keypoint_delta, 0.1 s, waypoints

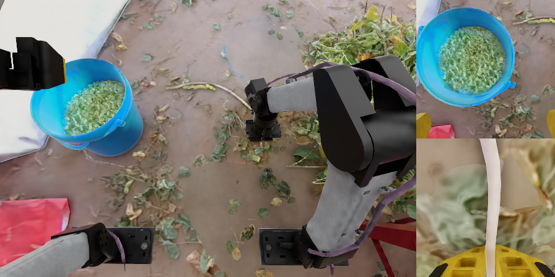R 186 635 242, 17 99 -1, 99 -17 1, 7. L -281 243 200, 1 89 47, 100 0 -1, 94. Camera 648, 0 93 35, 100 0 0

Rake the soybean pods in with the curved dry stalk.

R496492435507498517494500516
